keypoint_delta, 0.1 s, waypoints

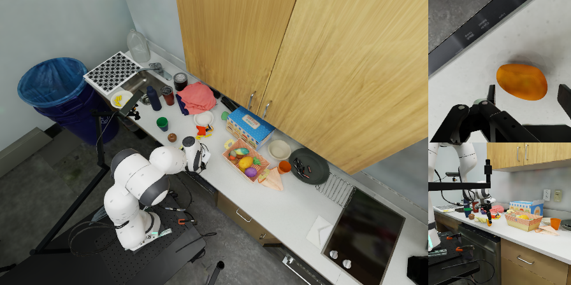R -63 1241 494, 16 99 6, -25 -2 97, 74. Camera 1277, 1 89 46, 100 -1 0

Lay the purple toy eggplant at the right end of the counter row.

R494466495503499490500502503
